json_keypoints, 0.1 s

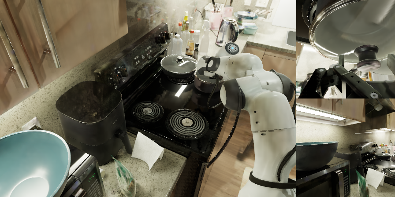R 551 -703 186, 41 -50 -77, 78 63 1, 73. Camera 110 444 923, 49 -59 -64, -77 -64 0
{"arm": {"points": [501.6, -642.9, 278.3, 514.3, -731.8, 186.1, 586.8, -673.3, 186.7]}}

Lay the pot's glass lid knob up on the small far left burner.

{"arm": {"points": [504.1, -642.9, 280.7, 531.2, -717.3, 186.8, 572.5, -684.9, 187.8]}}
